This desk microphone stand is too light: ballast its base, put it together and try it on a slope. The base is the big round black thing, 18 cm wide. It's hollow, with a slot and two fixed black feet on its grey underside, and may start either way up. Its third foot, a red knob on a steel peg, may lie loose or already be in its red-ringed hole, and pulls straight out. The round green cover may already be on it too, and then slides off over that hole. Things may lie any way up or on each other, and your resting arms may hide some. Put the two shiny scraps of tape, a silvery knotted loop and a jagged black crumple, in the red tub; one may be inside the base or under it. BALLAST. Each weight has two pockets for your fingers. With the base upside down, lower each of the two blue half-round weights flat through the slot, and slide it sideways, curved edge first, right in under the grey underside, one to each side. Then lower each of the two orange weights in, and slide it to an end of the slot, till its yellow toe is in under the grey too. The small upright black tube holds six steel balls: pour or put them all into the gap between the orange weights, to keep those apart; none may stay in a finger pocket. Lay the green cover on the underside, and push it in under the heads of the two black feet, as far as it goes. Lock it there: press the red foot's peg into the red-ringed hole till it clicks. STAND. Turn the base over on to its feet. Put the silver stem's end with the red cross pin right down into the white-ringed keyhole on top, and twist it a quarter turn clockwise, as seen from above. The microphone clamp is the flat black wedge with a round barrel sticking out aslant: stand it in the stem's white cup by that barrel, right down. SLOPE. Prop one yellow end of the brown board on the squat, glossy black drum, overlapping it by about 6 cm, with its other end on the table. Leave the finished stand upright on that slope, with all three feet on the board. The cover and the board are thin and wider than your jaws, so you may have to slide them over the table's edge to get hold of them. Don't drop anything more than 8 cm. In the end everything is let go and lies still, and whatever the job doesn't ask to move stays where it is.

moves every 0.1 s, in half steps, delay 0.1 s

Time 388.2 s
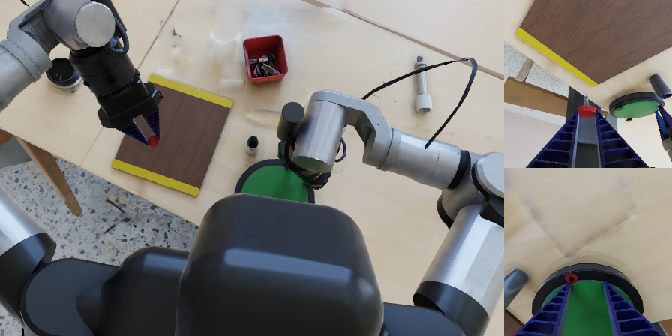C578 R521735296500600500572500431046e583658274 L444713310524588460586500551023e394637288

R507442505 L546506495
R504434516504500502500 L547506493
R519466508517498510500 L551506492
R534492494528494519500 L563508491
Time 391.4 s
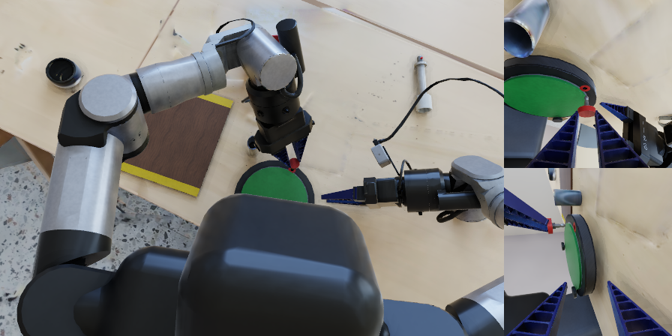C578 R535735284407536503536593501056e606654250 L518726302524588460586500551023e444652301

R504502504498494502500 L502514498
R504502504498494502500 L504512500
R502502504 L502508500
R503502506 L500504500
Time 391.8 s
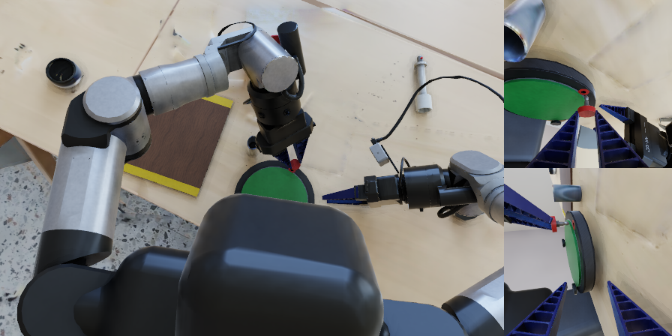C578 R536735283406534499534594500056e605656252 L518728302524588460586500551023e445653301

R502500504
hold
hold
hold
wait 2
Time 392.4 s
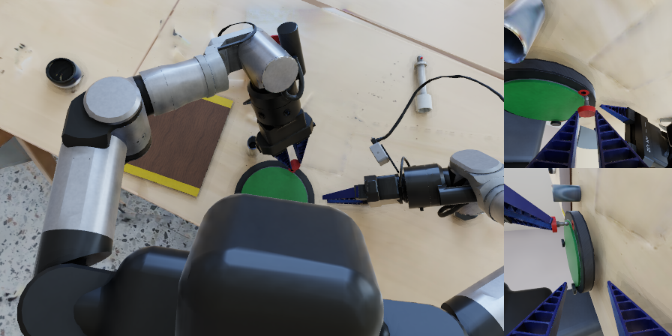C578 R536735283406534499534594500056e604656252 L518728302524588460586500551023e445653301

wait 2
L498500496500500498490
L495500492
L495500492500502498490
L500502496
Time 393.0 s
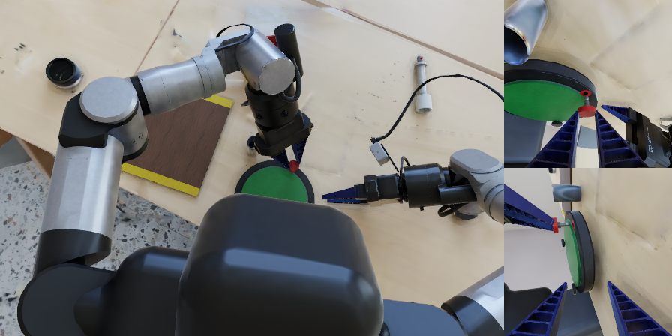C578 R536735283406534499534594500056e604656252 L517728301525588459586499550023e444654301

L500506498
L500508500
L500510498
L502508498
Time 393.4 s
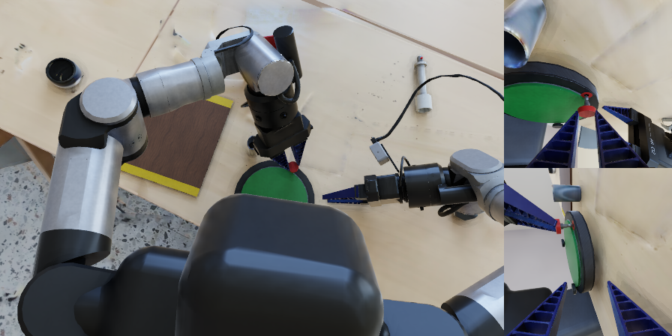C578 R536735284406534499534594500056e604656252 L517730301525588459586499550023e443654301

L502508498
L500508500
L500506500
L500506500
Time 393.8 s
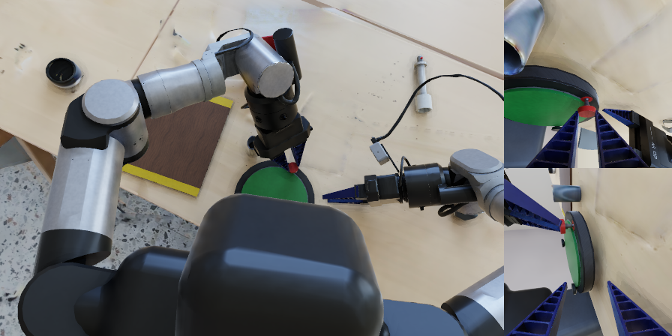C578 R536735284406534499534594500056e604656252 L517731301525588459586499550023e444655301

L502510498
L502508498
L500506500
L500506500
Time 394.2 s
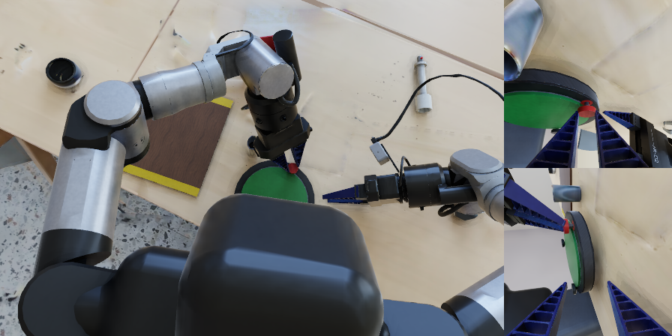C578 R536735284406534499534594500056e604656252 L517733300525588459587499550023e444656300

L500508500
L502508500
L502506500
L500508500
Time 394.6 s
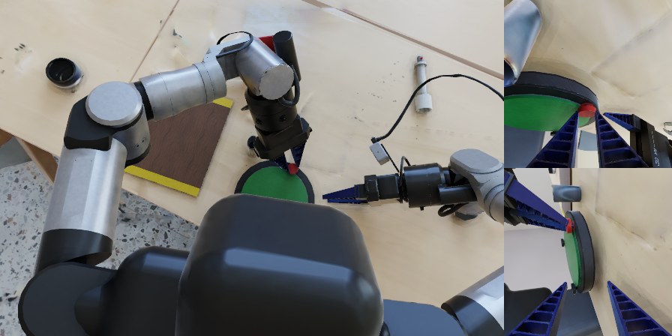C578 R536735284406534499534594500056e604656252 L518734301525588459587499550023e444656300

L498506498
L498506498
L498506498
L498506498
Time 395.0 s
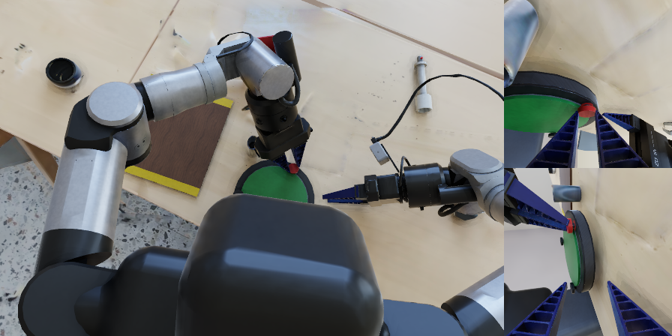C578 R536735284406534499534594500056e604656252 L518734301525588459586498550023e445657300

L498504498
L496504498
L496504498
L496504498
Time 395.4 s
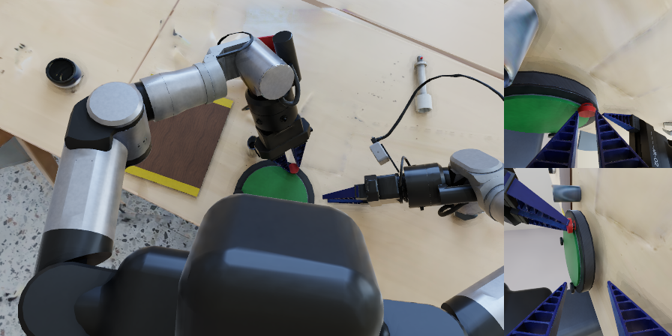C578 R536735284406534499534594500056e604656252 L518734301525588459586498550023e445657300

L498504498
L498504498
L496504498
L496504498
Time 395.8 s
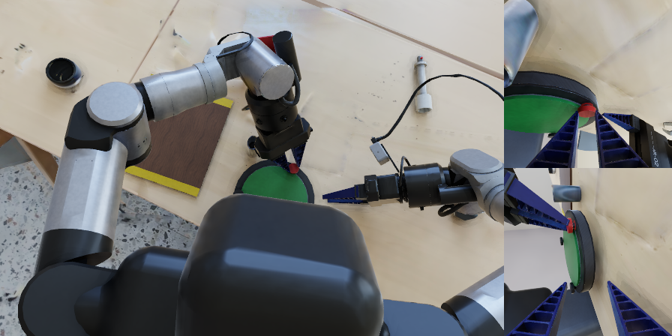C578 R536735284406534499534594500056e604656252 L518734301525588459586498550023e445657300

L496504498500500502518
L498504498500500502518
L498504498500500502514
L494506497
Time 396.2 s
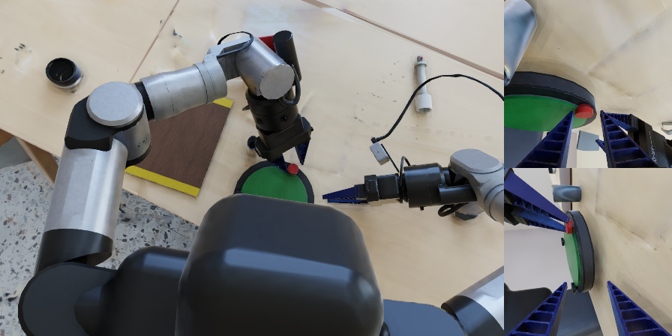C578 R536735284406534499534594500056e604656252 L518734301526588460586498551039e445657300

L494506497
L494506497
L494506497
L490476501
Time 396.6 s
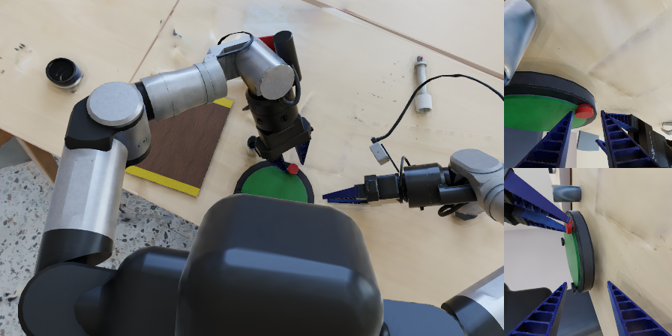C578 R536735284406534499534594500056e604656252 L518734301526588460586498551039e444655301

L485448508
L491430513
L471452515502500498540
L450476520502500500540
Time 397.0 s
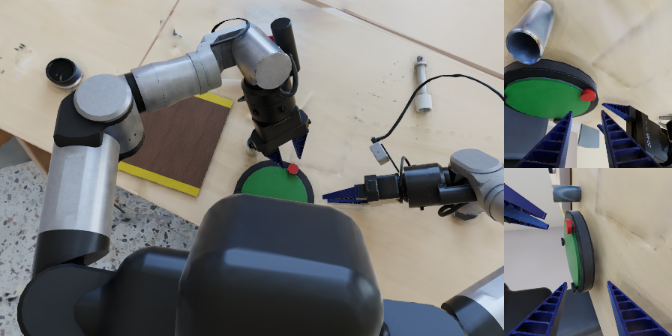C578 R536735284406534499534594500056e604656253 L514724303525588461586498551055e440651302

R472508499 L436494519502498502540
R446516500 L437498517502498500528
R435506495 L436502519502500500516
R445502496e496514498 L438502521502500500505
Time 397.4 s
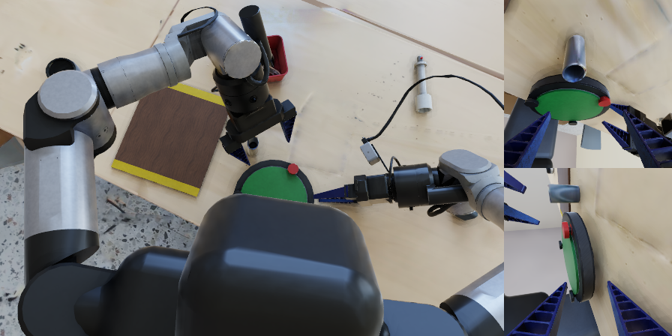C578 R528737284406535500535594501056e603657253 L500723308525589463586498552102e429649302

R449502494e496514498 L436502521502498502500
R447500494 L436502521
R465494492499498506460 L436502521504500502500
R500500500500500500500 L500500500500500500500
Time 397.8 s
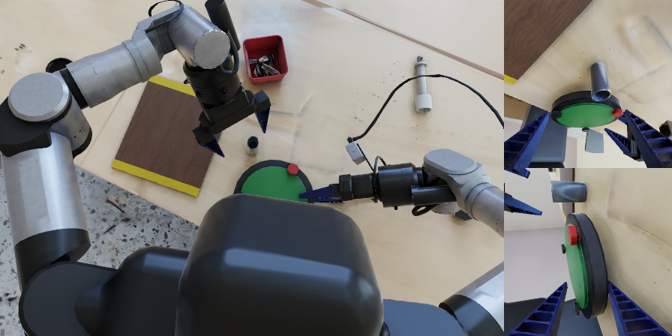C578 R522737285406535500535594501042e603658253 L487724314524590465585497553102e421648300

R500500500500500500514 L500500500500500500500
R507508505502502496525 L492498501
R496502498500500500517 L487500507
R495500494
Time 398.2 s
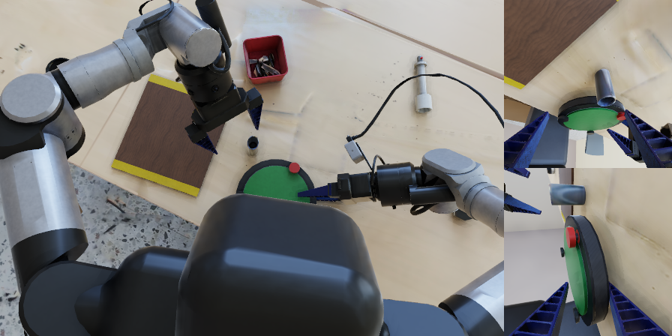C578 R522737285406535501535594501055e603658253 L486725314524591465585497553102e420648300

R496500496
R496500496
R495500494
R496500496
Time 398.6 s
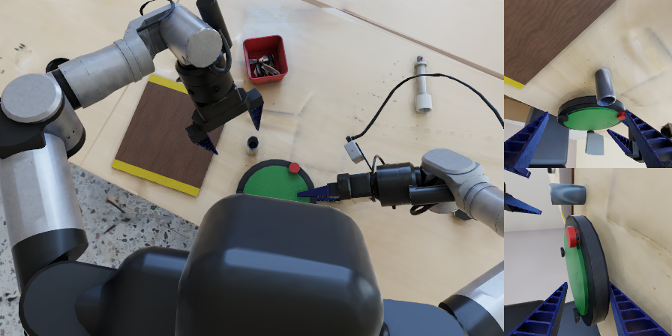C578 R522737285406535501535594502055e603658253 L486725314524591465585497553102e420648300

R496500496
R496500496
R496500496
R496500496
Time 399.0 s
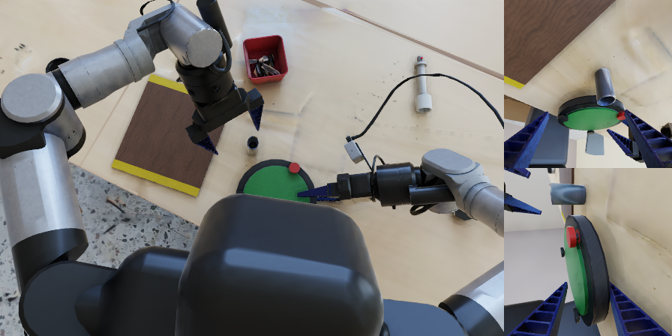C578 R522737285406535501535594502055e603658253 L487724314524591465585497553102e419648300

R498500496
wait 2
R495498494 L473500511504500504500
R491498489496502502500 L446502522509500505500
R491498489 L433504529513500509500
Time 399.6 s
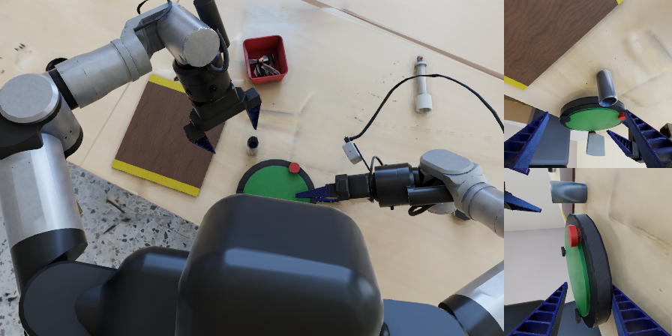C578 R521737284406534501534594501055e603659253 L481724316523592468585497552102e417647299

R491498489 L434506525511500509500
R491492493499500506460 L437504527511500507500
R491486495497500512460 L435506527511500507500
R490484501500500514460 L437506527511500507500
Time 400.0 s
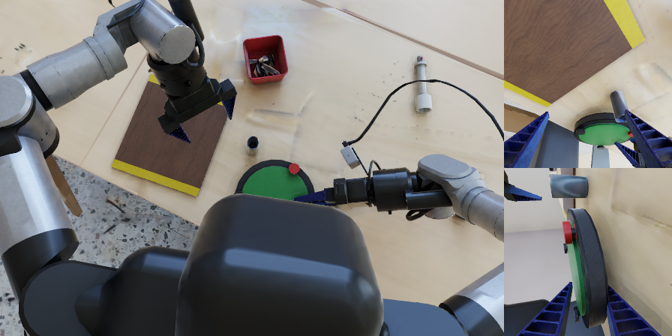C578 R519735282404529500529596499030e603660252 L468725322518595476586497552102e410644297

R492492503501500512472 L437506527511500509500
R496496500499502510475 L437504527513500509500
R498496502499502510477 L436504525513500507500
R498496502501500506478 L434506525511500507500
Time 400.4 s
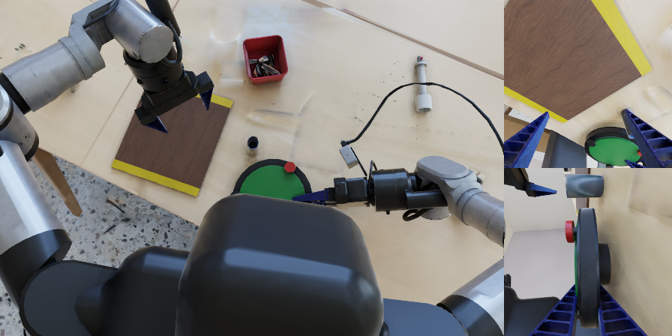C578 R518733283402521501521598499024e602663252 L455725327512598484586497551102e404641294

R496496502500500502478 L435506527511500507500
R496496500 L437506527511500507500
R496496502 L435506527511500509500
R498496502 L435504527511500509500
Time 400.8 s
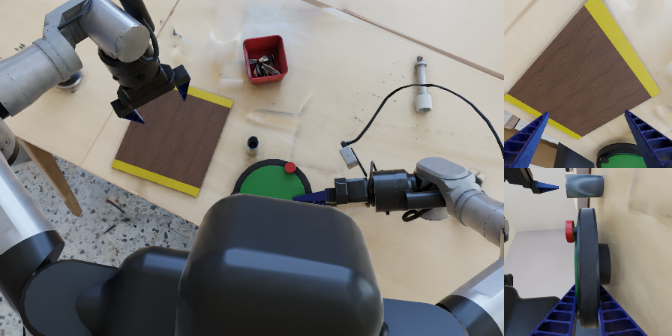C578 R518733283402521501521598499024e601664252 L442726333507599492586498550102e398639291

R498496502 L435504527511500507500
R498496502 L435504527511500507500e476504483
R498496502 L433504527511498509500e478504482
R498496502 L435504527511498507500
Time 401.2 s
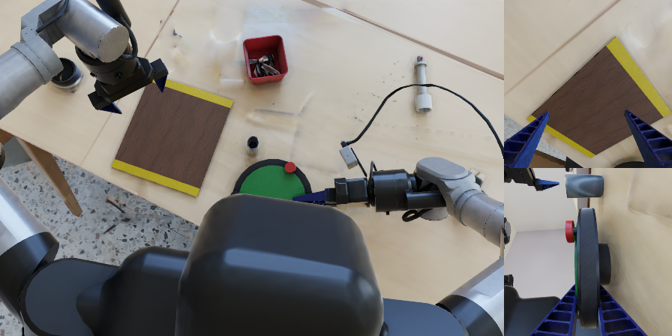C578 R518733283402521501521598499024e601664252 L428727339501600500587499550102e394639288

R498496500 L435504527513498507500
R498496500 L433504527513498507500
R498496502 L434504525511500507500
R498496502 L433504527511500509500
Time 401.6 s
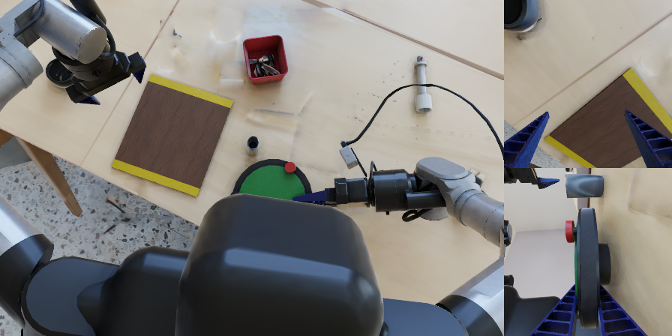C578 R518733283402521501521598499024e601664252 L414727345496599510587498549102e390638284

R498496500 L431504528511500509500
R498496500 L432504525511498507500
R498496502 L430504526511498509500
R498496502 L431504528511500509500
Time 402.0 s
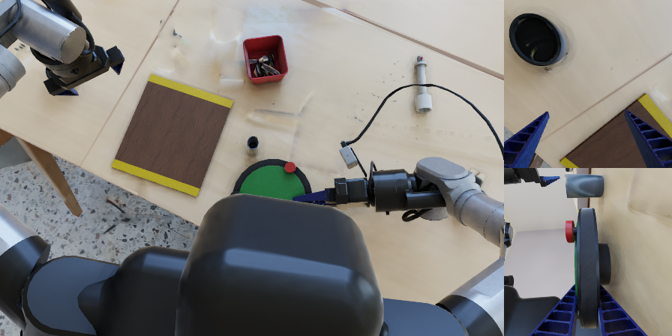C578 R518733283402521501521598499024e601664252 L402728351491598517587499549102e388638282

R498496500 L433504527511498507500
R498496500 L455502515507498505500
R498496502 L461502512507498505500
R498496502 L460502516509500505500
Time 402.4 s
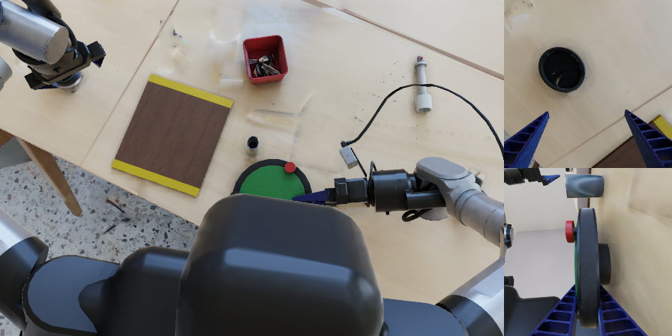C578 R518733283402521501521598499024e601664252 L393728355488597523587499549102e387638281

R498496500 L453502513507500505500
R498496500 L473502507
R498496502 L477500509502498504500
R498496502 L475500511504498504500
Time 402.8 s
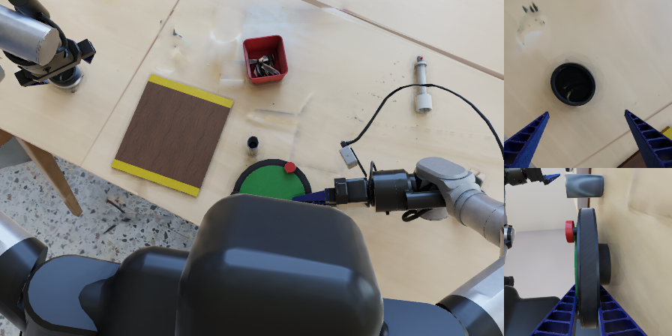C578 R518733283402521501521598499024e601664252 L387728357486596526587500549102e386638280

R498496500 L477502509
R498496500 L478502504502500502500
R498496502 L483500506
R498496502 L487500505502500502500
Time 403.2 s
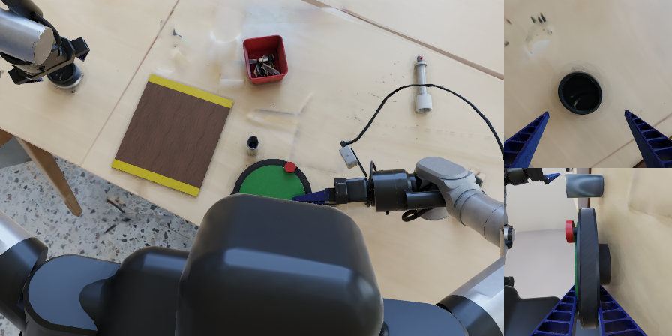C578 R518733283402521501521598499024e601664252 L383729358484595527587500549102e386639280

R498496500 L489500505
R498496500 L488502503502500502500
R498496502 L487502505
R498496502 L488500503502500502500
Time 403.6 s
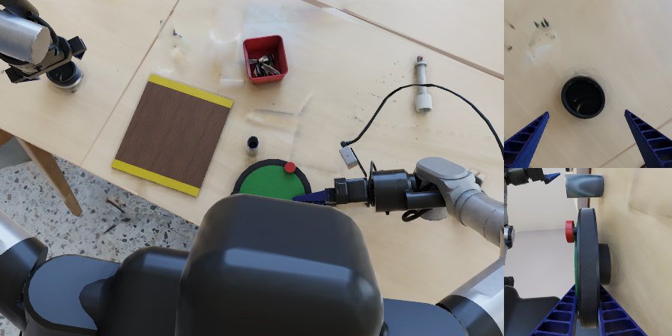C578 R518733283402521501521598499024e601664252 L381729359484594529588500548102e386639280

R498496502 L492500503
R498496500 L496500500
R498496500
R498496502 L496500500
R498496502 L496500500
R498496500 L496500500
R498496500
R498496502
R500496502
R500496500
R500456502513496493490
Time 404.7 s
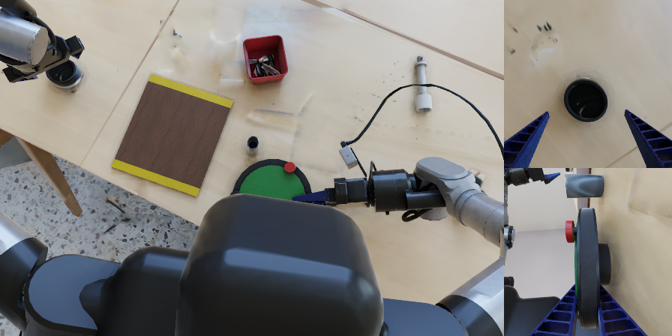C578 R518733283402521501521598499024e603660252 L380729360483594529587500549102e386639280

R504416504525492485490
R500408504529488487490
R496428500531484487490
R500444500531484485490
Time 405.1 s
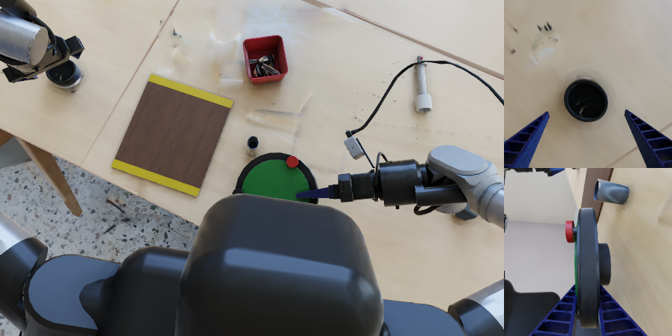C578 R519720283406533499532592520024e608647249 L380729360483594529587500549102e386639280

R502450504531486485490
R500458502531486487490
R500462504531484487490
R502462504531484487490
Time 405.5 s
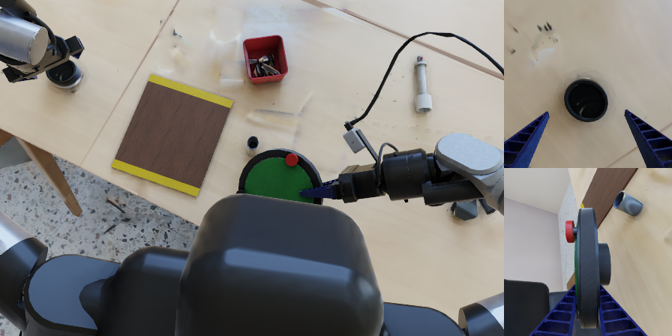C578 R520712284411545497539581544024e610636247 L380729360483594529587500549102e386639280

R503464506531484487490
R503468506531484487490
R503470506531482487490
R505472506531482489490
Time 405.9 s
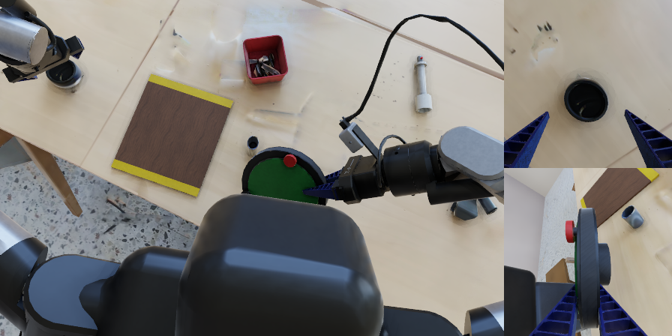C578 R522706285416555497540564565024e611628244 L380729360483594529587500549102e386639280

R503474508531482491490
R505480508531480491490
R505482508531480491490
R505484508529478493490
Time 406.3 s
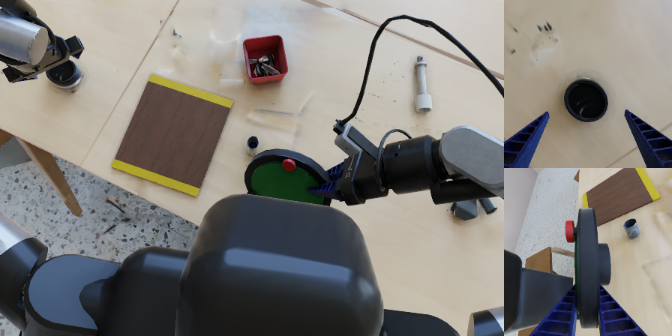C578 R523703285421562498533545583024e611624243 L380729360483594529587500549102e386639280

R503486508529478493490
R505488508529478493490
R505488510529478493490
R505490510530478495490
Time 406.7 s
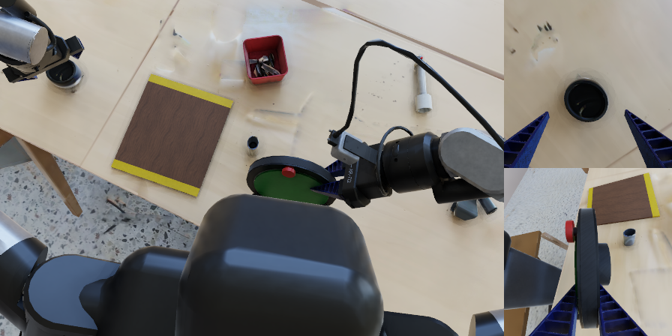C578 R524702286425567498519525595024e611622241 L380729360483594529587500549102e386639280

R505490508530478497490
R505492508530478497490
R505494510530478499490
R505496510530478501490
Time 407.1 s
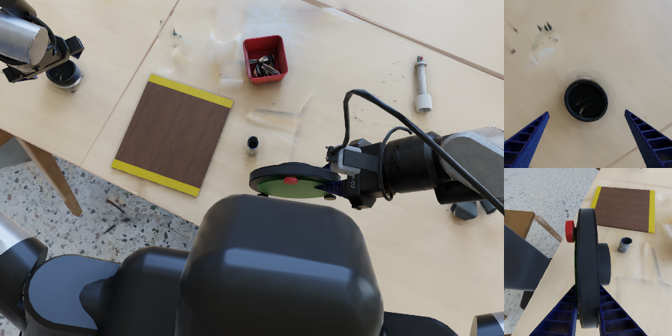C578 R526701287427569499499500600024e611621239 L380729360483594529587500549102e386639280

R507498509530480501490
R507500509528480503490
R507500509529478505490
R507502511529480507490
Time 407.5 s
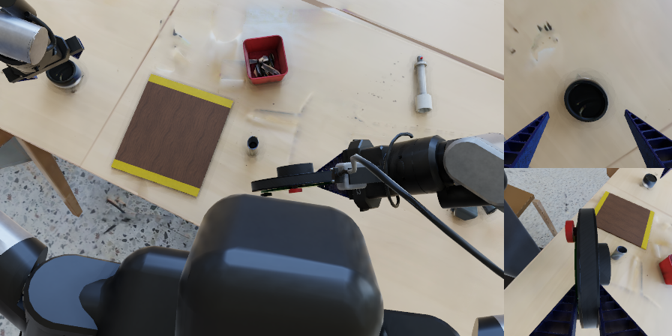C578 R527701288426567500483481597024e612622237 L380729360483594529587500549102e386639280

R507502513529482507490
R507504511527482507490
R507504511527480509490
R509506511527482509490
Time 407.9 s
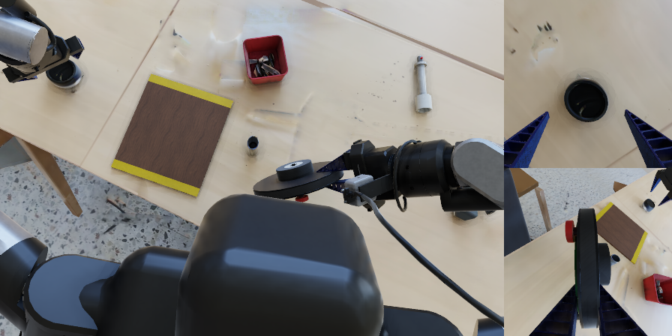C578 R528702289422563501469459586024e613624236 L380729360483594529587500549102e386639280

R507508509527482509490
R507512509529482511490
R507514509529484511490
R507518507527486511490
